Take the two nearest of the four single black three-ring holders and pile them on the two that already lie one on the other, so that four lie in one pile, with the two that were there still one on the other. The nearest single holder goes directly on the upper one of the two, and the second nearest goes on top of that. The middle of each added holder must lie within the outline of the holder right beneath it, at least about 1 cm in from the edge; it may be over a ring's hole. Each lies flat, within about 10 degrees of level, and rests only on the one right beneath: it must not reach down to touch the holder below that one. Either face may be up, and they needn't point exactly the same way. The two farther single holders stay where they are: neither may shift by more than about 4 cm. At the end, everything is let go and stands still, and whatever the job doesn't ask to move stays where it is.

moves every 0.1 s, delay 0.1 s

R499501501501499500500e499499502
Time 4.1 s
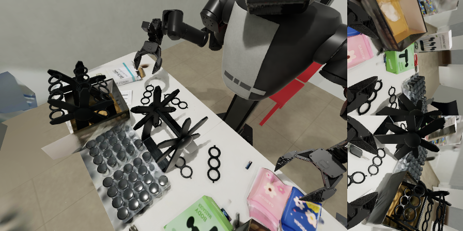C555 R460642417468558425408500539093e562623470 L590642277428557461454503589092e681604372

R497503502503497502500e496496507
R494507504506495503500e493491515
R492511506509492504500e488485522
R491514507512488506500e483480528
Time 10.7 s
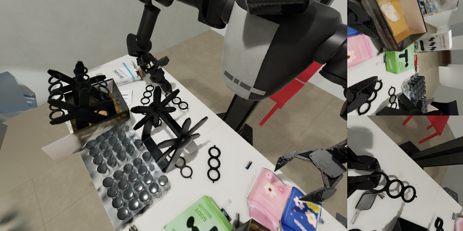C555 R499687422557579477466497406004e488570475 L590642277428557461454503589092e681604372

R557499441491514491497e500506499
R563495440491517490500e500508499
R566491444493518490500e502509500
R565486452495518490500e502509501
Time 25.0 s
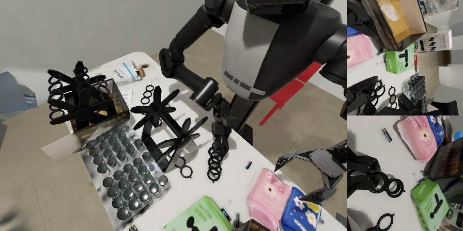C555 R560685317508572431401501489004e502623425 L590642277428557461454503589092e681604372

R496509490505504501498
R498508489505503501498
R498511494503502500498
R497512496
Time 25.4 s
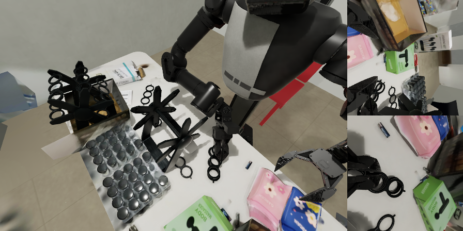C555 R559688314505576436400501493004e504625420 L590642277428557461454503589092e681604372

R498510500
R501507501
R501505500
R501503500500499500522
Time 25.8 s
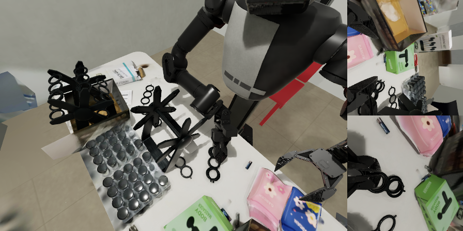C555 R558691313505577436400501494004e505625420 L590642277428557461454503589092e681604372

R501501501500499500522
R500500500500500501518
R500500500500500501507
hold
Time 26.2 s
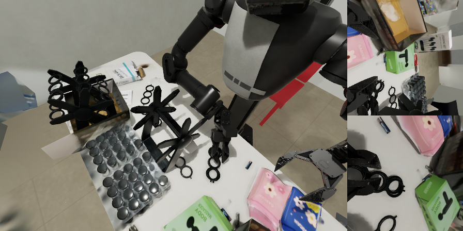C555 R558692313505577436400500493022e505625420 L590642277428557461454503589092e681604372

hold
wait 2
R499495500
R499489500
R500485499
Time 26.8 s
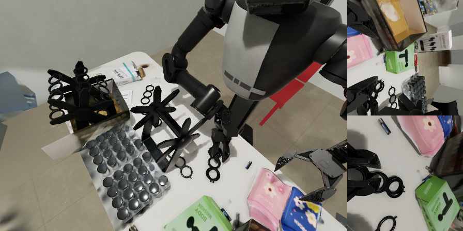C555 R559692314505577436400500493023e505625419 L590642277428557461454503589092e681604372

R499486499
R502486501494500499500
R503486502488499499500
R507490509486498499500
